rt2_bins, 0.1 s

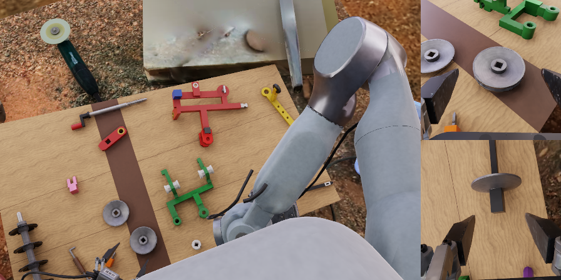R 204 -182 210, 19 -34 -92, -96 14 -25, 55. L 213 178 174, 58 -64 -50, -74 -67 1, 85. Camera 101 9 1213, 30 -11 -95, -35 -94 0

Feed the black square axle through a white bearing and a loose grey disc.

0 128 128 128 129 128 128 113 128 128 128 128 128 128 40
